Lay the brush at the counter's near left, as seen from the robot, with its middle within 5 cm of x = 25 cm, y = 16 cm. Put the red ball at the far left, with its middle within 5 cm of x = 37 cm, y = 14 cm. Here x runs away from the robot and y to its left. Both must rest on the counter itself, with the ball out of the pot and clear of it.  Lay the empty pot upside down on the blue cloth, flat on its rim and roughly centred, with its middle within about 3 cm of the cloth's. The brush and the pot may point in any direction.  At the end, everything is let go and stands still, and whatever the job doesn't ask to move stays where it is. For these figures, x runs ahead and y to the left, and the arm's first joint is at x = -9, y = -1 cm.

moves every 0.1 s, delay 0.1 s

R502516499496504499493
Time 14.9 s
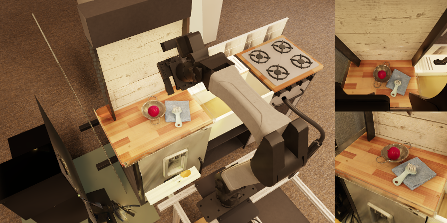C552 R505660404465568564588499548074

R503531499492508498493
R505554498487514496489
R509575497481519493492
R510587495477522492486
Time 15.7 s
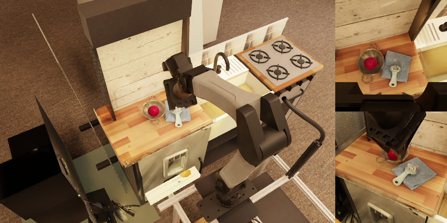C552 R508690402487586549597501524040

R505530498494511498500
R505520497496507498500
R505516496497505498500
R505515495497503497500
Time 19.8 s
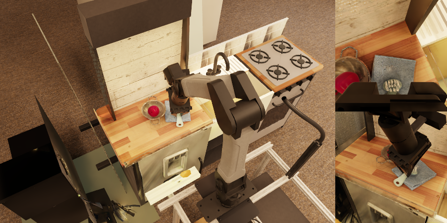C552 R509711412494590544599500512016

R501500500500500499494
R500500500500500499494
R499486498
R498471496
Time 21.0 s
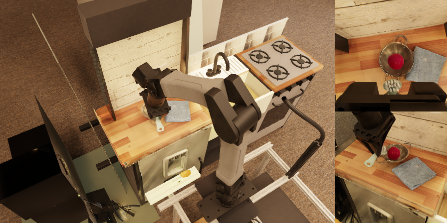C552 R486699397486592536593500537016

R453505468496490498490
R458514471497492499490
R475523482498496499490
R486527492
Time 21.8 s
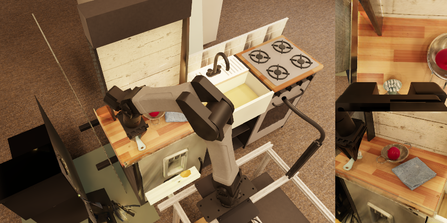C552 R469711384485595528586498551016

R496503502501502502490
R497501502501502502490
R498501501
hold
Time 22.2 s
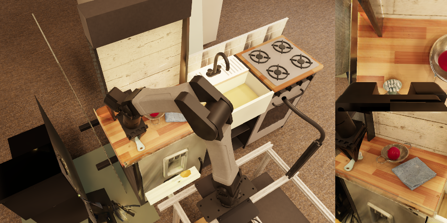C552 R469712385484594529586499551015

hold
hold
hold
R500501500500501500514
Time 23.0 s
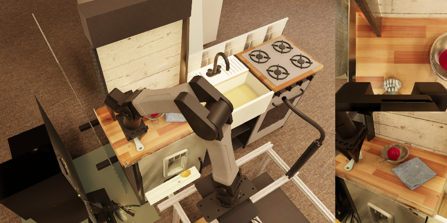C552 R469713384484594530587500549026

R499497501
R499497501
R499497501
R500484500
R501471499
R509458509504499502506
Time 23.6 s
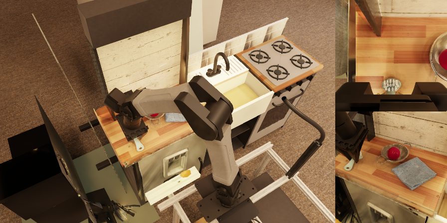C552 R469712384485595529587499549026

R516448518507498505506
R528455532511496508512
R535468542514494509508
R539486544515492508513
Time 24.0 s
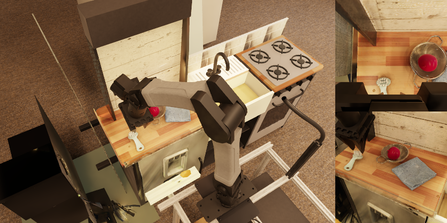C552 R474700391479591536588501548039

R536496543515490507507
R525495538514489508512
R514490535514489509505
R504486526513489509500
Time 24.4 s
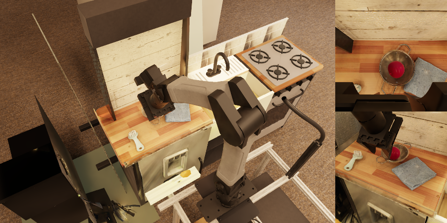C552 R490701405474585546587499550057

R499486519511490507500
R496488509507492505500
R495490504505494503500
R496492501503496503500
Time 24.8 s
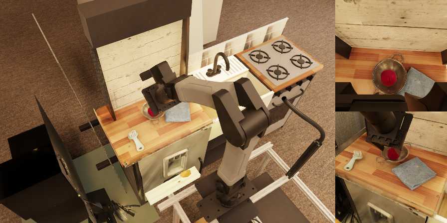C552 R491699410468581550584500554055

R497493500503497502500
R497493499502497502500
R498494499502497502500
R499495499502498501500
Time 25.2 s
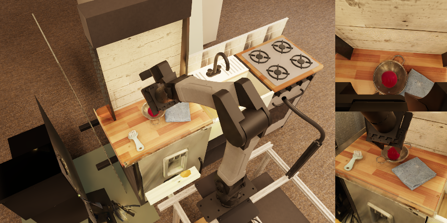C552 R490699410466580550583500556055

R499497499
hold
hold
hold
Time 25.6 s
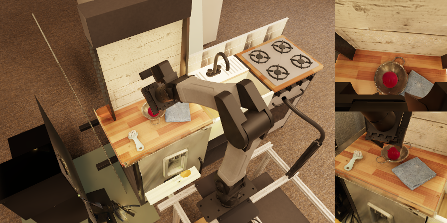C552 R490697410465578551582500557055

hold
R496503501500505500500
R493506504500509500500
R489512509499513500500
R486519513499515500500
R489517513499513500500
R491514515500510501500
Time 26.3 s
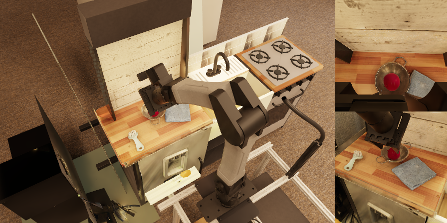C552 R488702411469579552586500551055

R492508517502507502500
R491508517502505502500
R492507514502504501500
R493506512501504501500
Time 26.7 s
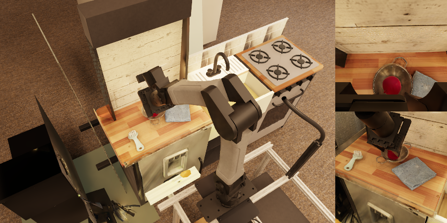C552 R486705412472579554588500547055

R494506512502504501500
R495508512501503501500
R495510511501503500500
R496511509
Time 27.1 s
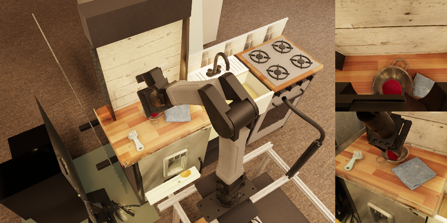C552 R485707414471579555589500546055

R496510508
R497507507
R498505506
R499505506
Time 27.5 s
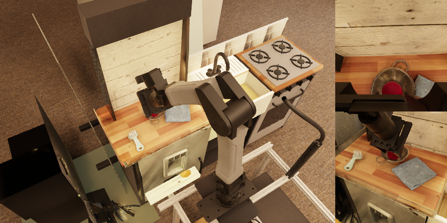C552 R485709415471578555589500546055

R499505505
R499505505
R499504504
R498500504
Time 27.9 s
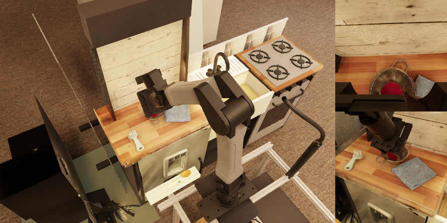C552 R485710415473579555589499545055

R498497504
R498497502
hold
hold
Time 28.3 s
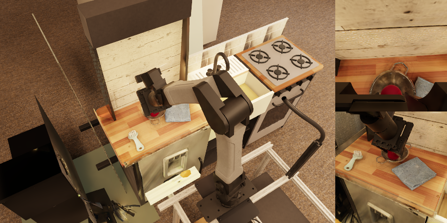C552 R484709417473578556590500544055

R501502499
R501502499
R501502499
R501502499
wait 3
R500501499500500500495
R500501499500500500495
R500501499499500500490
R500501499500500500490
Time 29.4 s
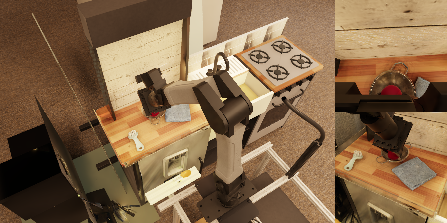C552 R484710417473578556590500544047

R500501499500500500490
R500501499500500500492
R501501499499500500495
R501501499499500500493
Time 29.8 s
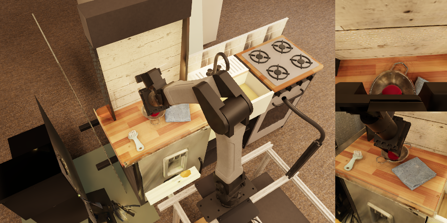C552 R484710417473578556590500544037

R500501499500500500495
R500501498500500500495
R500486499500500500505
R500472499
R485462493502496502500
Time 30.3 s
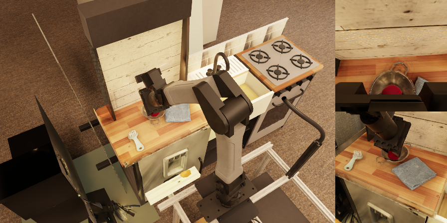C552 R485710416473579556590499544037

R469453490506492505500
R451459484511487508500
R441471481513485509500
R442487483514486509500
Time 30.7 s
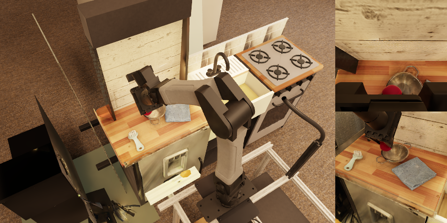C552 R475702412466576555585500552037

R445499487514487510500
R465514496511492506500
R481524503507497503500
R493521507505500502500
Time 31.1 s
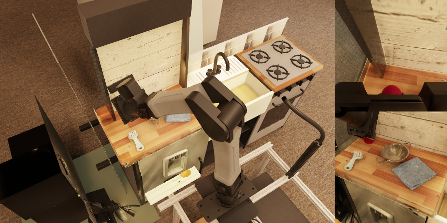C552 R459705405452567556577502564037

R497513509505501502500
R497504508505500502500
R499503506504500501500
R501503504
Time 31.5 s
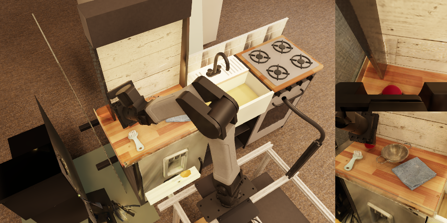C552 R457710407450565558577502564037

R503503503
R503503502
R504503502
R504503502
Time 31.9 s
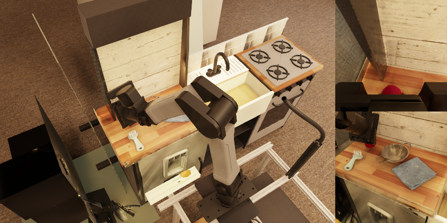C552 R457710407450564559577502564037

R504503501
R504503501
R503503501
R503503500
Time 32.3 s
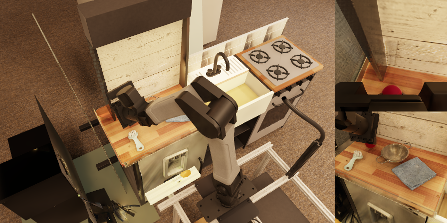C552 R457710407450563559577500564037

R503503500
R503503500
R502503499
R502503499
R502503499
R502503499
R502503499
R502503499
R502502499
R502501499
R502501499
R501502499
R501501499
R501502499
R501501499
R501501498
R501501499
R501501499
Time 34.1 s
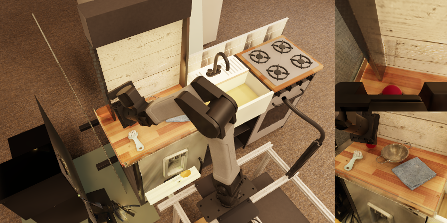C552 R457710408451564559577500564037

hold
hold
R500500499500500500522
R500500499500500500522
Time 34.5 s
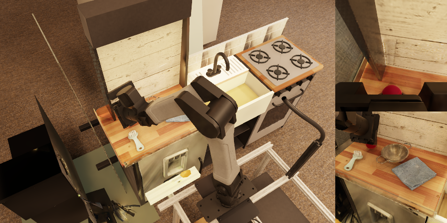C552 R458710408451564559577500564044

R499500500500500500514
R494493503502500503500
R491488505503500505500
R491488506503500505500
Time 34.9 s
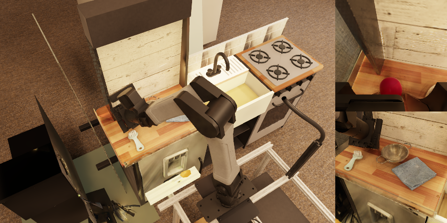C552 R460713406454568557577499564059

R491488506503500505500
R497474499503500505500
R503460492503500505500
R518452490499505508494
R528446493495510512494
R539458503489517517490
R547474509483522519494
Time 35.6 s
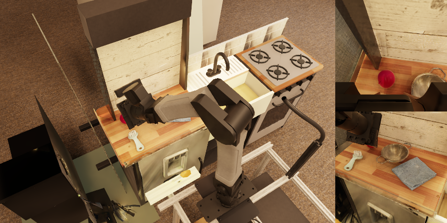C552 R468703404455568558581503559049

R550489509478524520487
R548493506475524521495
R542489504476523522487
R538485505478522524500
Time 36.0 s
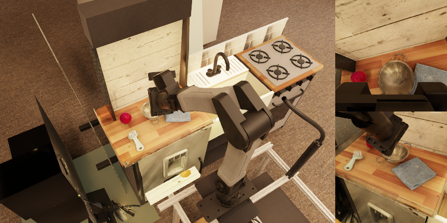C552 R489703409463575555593525528031

R525483503484517521491
R514483501489511518500
R502482500494506514500
R497481501497503512500
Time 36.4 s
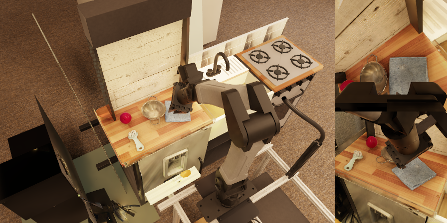C552 R502703410464580548591541500021

R493480503501502510500
R493479506503501508500
R491479507505500507500
R491479508506499506500
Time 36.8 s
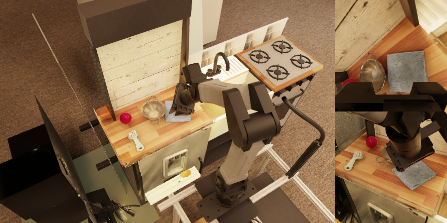C552 R503703408462581544589545495022

R491479509507499506500
R491479510507500505500
R492480510506500505500
R494484510506500504500
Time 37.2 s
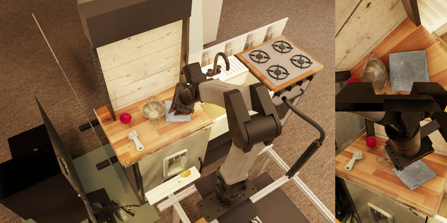C552 R502702408460580545588547495022

R495489509505499503500
R497494506503500501500
R498497503
R500499502
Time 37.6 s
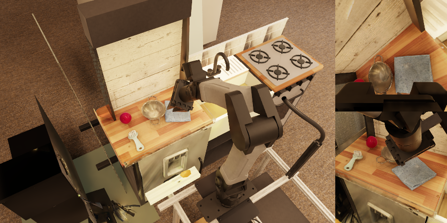C552 R501698410458577548587549498022

hold
hold
hold
R495511505500500499494
R491519509500500499494
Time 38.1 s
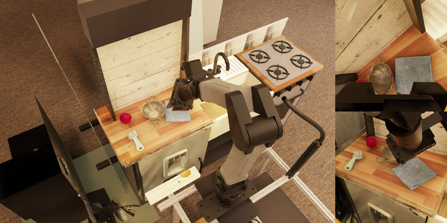C552 R500698411457576549587550498020

R490522511
R490525510
R491521510
R492518511
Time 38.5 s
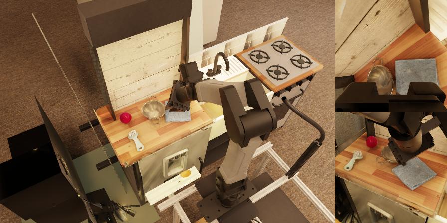C552 R498703413458577548587549498017

R494514509
R494513507
R495512506
R495514505
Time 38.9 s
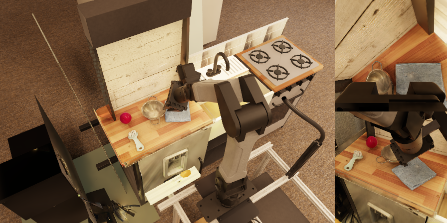C552 R496706416458576549587550498017

R495515504
R496516504
R496515504
R497512503
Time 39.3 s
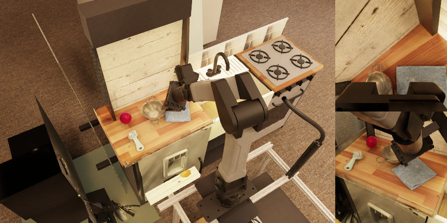C552 R495708418457576549587550498017

R498510501
R499508499
R499509499
R500509498
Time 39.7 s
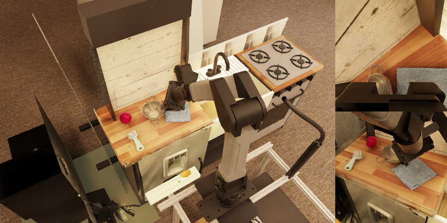C552 R494708418457576550587550498017

R500509498
R500508498
R500506499
R500503499
hold
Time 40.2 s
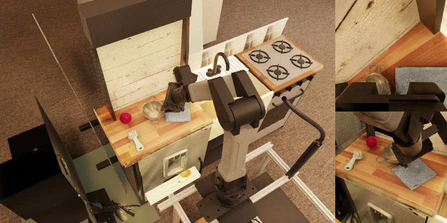C552 R494710418458577549587549498017

hold
hold
R500500500500500500483
R500500500500500500483
